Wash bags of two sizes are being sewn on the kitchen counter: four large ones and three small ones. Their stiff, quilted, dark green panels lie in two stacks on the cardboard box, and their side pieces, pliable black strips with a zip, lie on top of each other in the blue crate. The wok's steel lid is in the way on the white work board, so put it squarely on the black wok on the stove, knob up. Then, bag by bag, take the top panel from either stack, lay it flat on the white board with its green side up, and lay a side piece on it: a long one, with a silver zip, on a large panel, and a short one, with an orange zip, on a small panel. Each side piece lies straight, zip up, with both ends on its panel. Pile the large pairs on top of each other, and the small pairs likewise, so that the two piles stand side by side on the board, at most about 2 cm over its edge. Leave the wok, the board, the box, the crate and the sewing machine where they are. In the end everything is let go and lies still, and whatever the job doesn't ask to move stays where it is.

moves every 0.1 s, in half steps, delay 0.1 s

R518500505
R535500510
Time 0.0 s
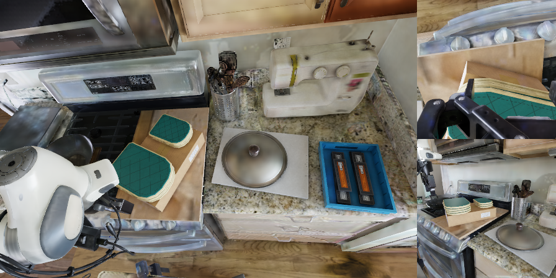C555 R405646300492599509403490522088e438554180

R577498524499498498500
R616498534498496497500
R658498548497494495500
R683500553494492494500
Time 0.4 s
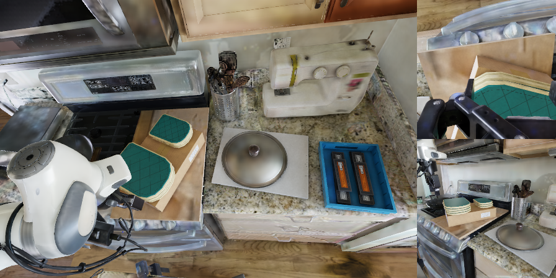C555 R415646303492599509403490522088e438553181

R698502562491492494500
R700500573491492494500
R698502591491490494500
R696508604491490494500
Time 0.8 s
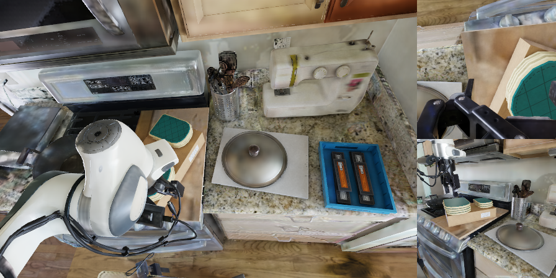C555 R443646309495600508402493519088e436549189

R690516620490490495500
R686524632488492493500
R680532648488492493500
R675538658488492493500
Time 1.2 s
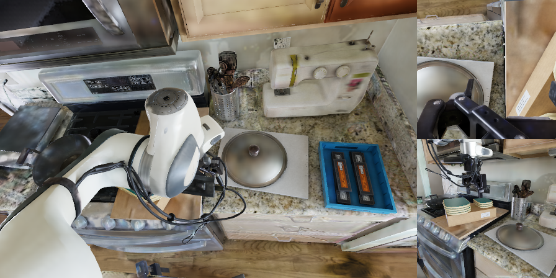C555 R469647323496600506402495517088e440543210

R669546664490492495500
R667552665491492494500
R655582650492492495500
R641606635493494497500
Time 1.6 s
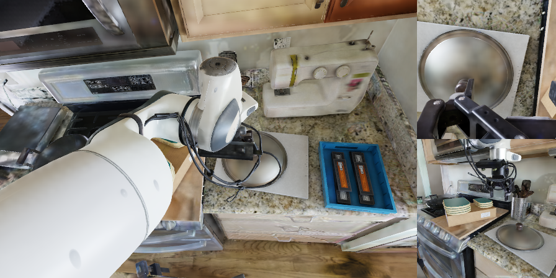C555 R492653343499600502401499514088e448544238

R612624606494496499500
R591630584
R566604562
R551576548
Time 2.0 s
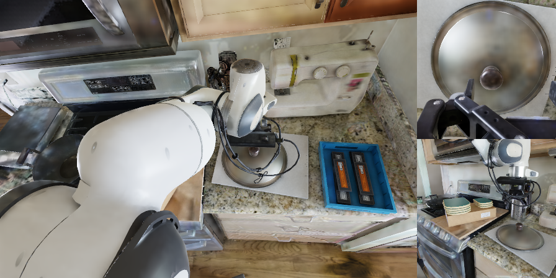C555 R508671356501600498401501513088e456552261

R533538536
R520510527504498502500
R513494523507498503500
R509490518507498503500
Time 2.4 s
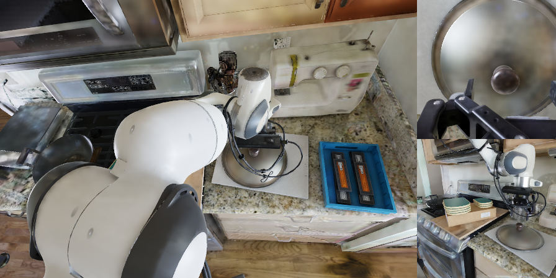C555 R512679359501600497401501513088e459558268

R507492514
R506494513
R504496509
R503498508
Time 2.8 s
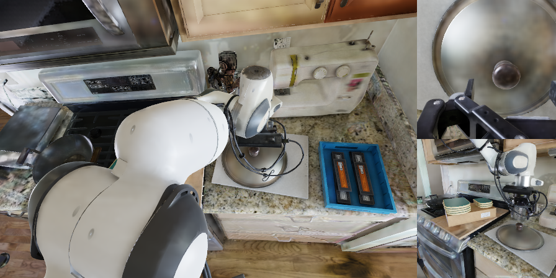C555 R513678360500600499401500512088e459558268

R501500504
hold
R499504503
R498504501
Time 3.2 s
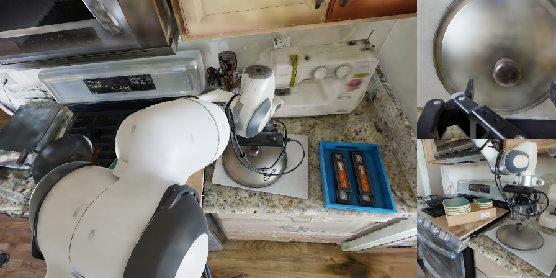C555 R513677361500600500401500512088e459558268

hold
hold
hold
hold
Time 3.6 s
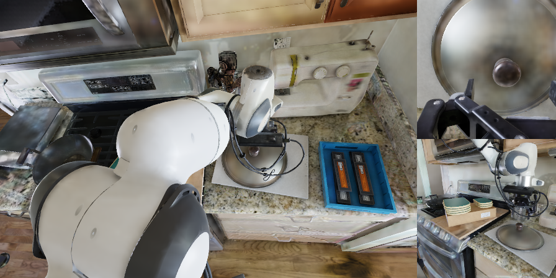C555 R513678361500600500401500512088e459558269

hold
R499518506500500500491
R499538510500500500491
R497560514499500498484
R498574516497500499491
R500572512497500499490
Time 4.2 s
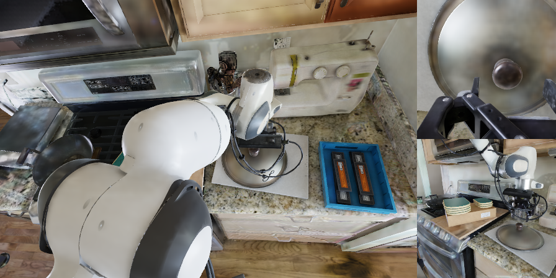C555 R512683362500600500401500512073e460560271

R501562509
R502538506500502500460
R503518505500502500460
R502502503500500500460
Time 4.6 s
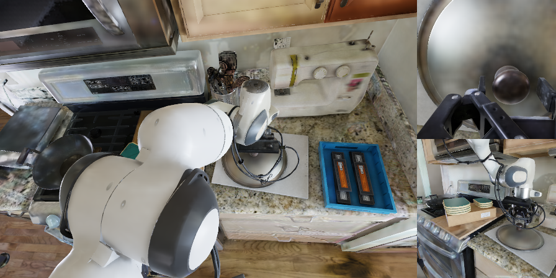C555 R512692363500600499401500511059e462564275

R502496503502500499464
R498496501500500500474
R498496501500500500476
R498496501500500500476
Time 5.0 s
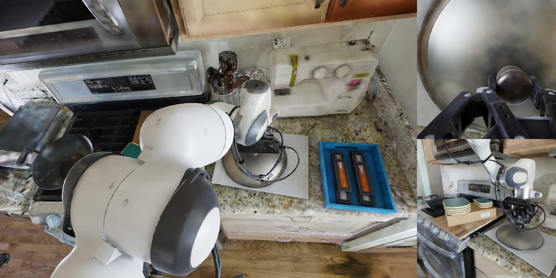C555 R512692363500600499401500512043e462564275

R498496501500500500476
R498496501
R498496501
R500496500
R500496500
R502478499
R502462499
R499424496
R495390489
R475358461
R456340436
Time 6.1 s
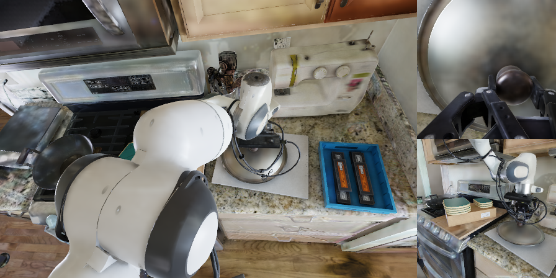C555 R512684365499600501401499511043e461561272

R429342398
R405352369
R377370358495502496490
R357384357495502496490
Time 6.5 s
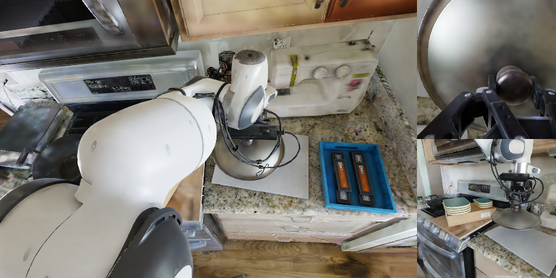C555 R504662358498600501401498511043e455551258

R334406377497502495490
R318424397497504495490
R308448425497504495490
R305466446497504495490
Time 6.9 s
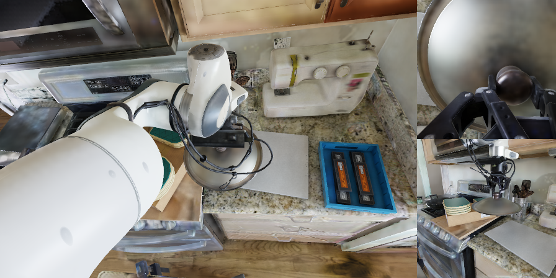C555 R480647345497600501401497510043e446543237

R309484467497502495490
R312494479497504495490
R314500490497504495490
R314502497498506497490
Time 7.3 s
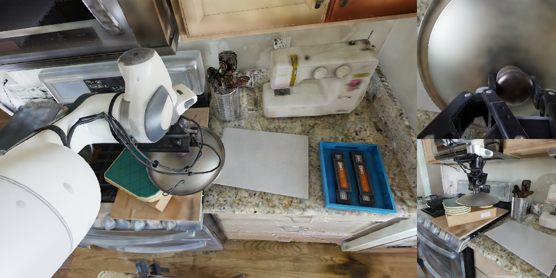C555 R449643343499600501400499509043e440542228

R313502503497506499490
R313502510497506499490
R312502520497506499490
R311502525497506499490
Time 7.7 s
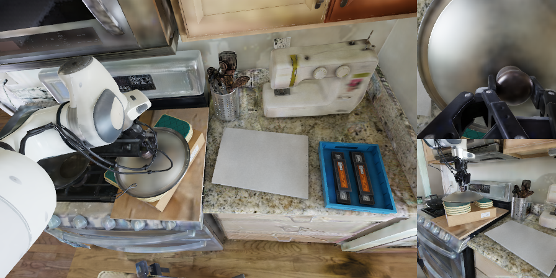C555 R419643343500600501400500509043e437542229

R311504528496506501490
R311506532496506501490
R315510535494506499490
R320514539495506496490
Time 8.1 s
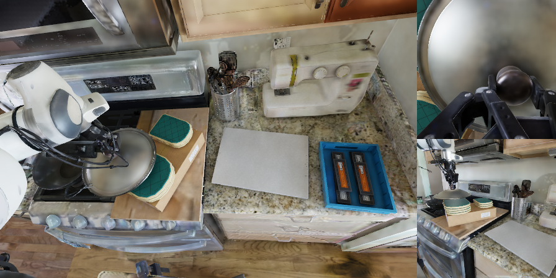C555 R389643346498600502400498510043e433543237

R328520543496504493490
R328524548496504493490
R331530553496504493490
R334534556497506492490
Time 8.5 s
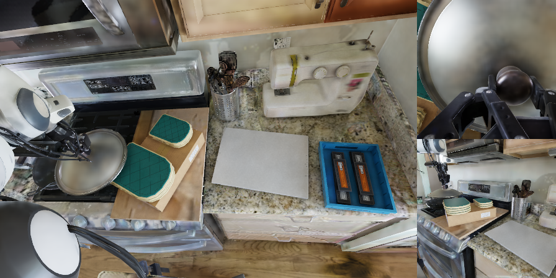C555 R362645349497600501400497509043e427548251

R336540559497506492490
R335544562497506492490
R335548565497506492490
R334550568498506494490
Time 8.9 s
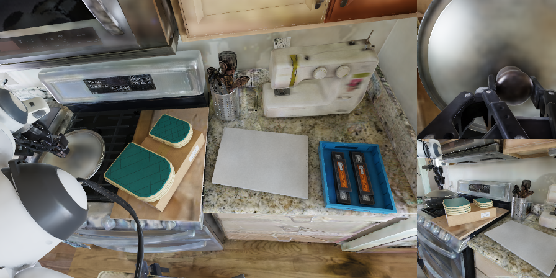C555 R337649355497600500401497510043e417559267

R355560566500506493490
R375570565502506492490
R413568557502504492490
R439560549502504492490
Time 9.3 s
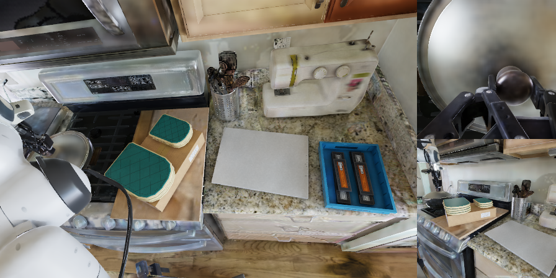C555 R315657361497600498401497510043e404577279

R468538535503504491490
R485518524505504492490
R494504516506504491490
R500496507506502491490
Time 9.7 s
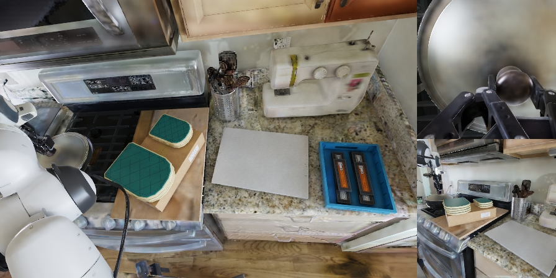C555 R309663366496600497401497511043e396591283

R502496503505502490490
R503500501505502490490
R500504500505502492490
R497506499504502495490
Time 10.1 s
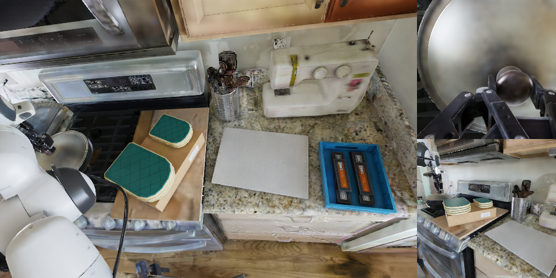C555 R310662367499600498401499511043e395592283

R501506502
R504502502
R507498503
R504498502
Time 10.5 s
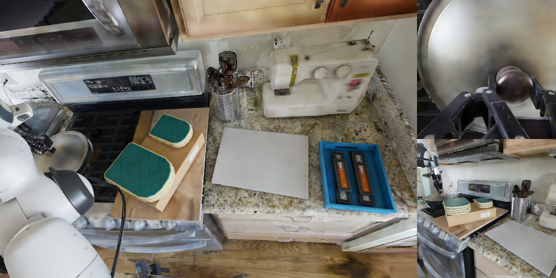C555 R309663367501600500401501512043e394593282

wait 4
R499512496
R498526494
R498536494
R497544495
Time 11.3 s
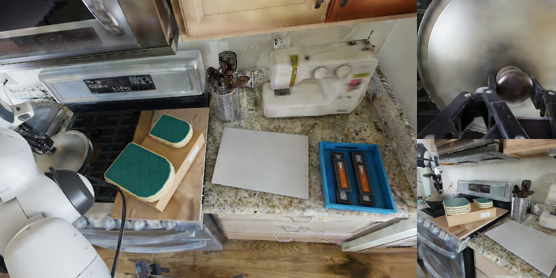C555 R310664367501600500401501512043e394594282

R494542499
R496536501
R496524501502500503525
R496514501502500503525
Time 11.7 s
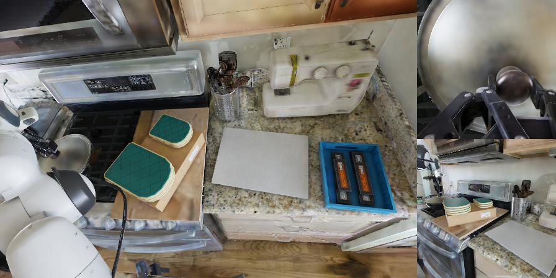C555 R310669366502600499401502512043e394595283

R496508501502500503525
R497506499501500502518
R497506499501500502509
R497506499
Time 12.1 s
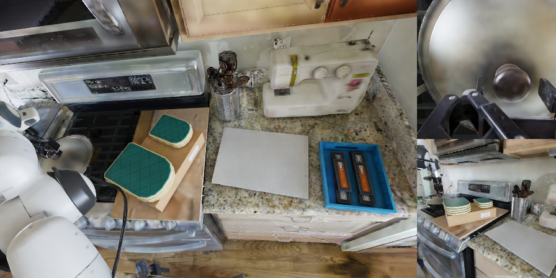C555 R309670366501600499401501512068e394595283

R497508499
R501508497
R502506496
R502502496
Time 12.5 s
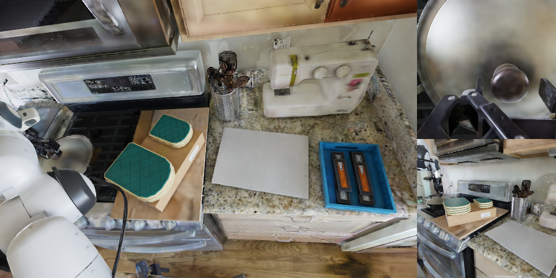C555 R309671367500600500401500512068e394595283

R503498498
R502496499
hold
R501482494
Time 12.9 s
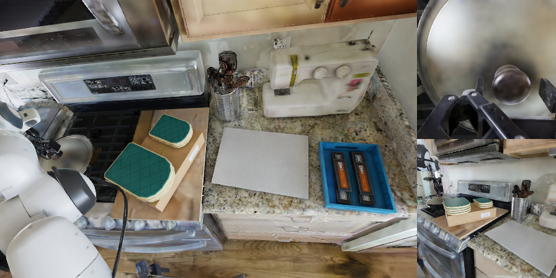C555 R309671366500600500401500512068e394594283

R502468492
R517436486503502501500
R535412480503504501500
R576422477507510500486
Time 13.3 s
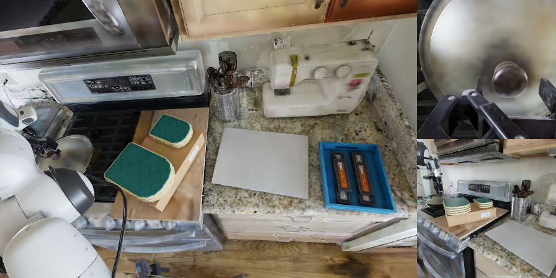C555 R310666366500600501401500512068e396590282

R577446476507512500486
R615468471510518501489
R643484467514522503487
R670488463517526503490
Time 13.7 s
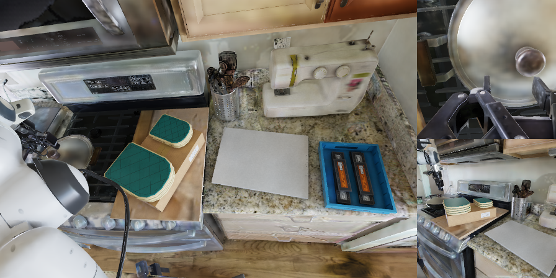C555 R320656366500600508402498519053e405574277

R690490469518528502484
R700494470517530501492
R693498489518530502488
R684496507519528504495
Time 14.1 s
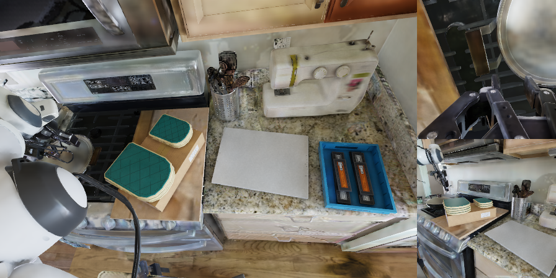C555 R347655367501598518405495532035e418558266

R670496530520524506494
R659498549519522504500
R647500569519520504500
R640504583518518502500
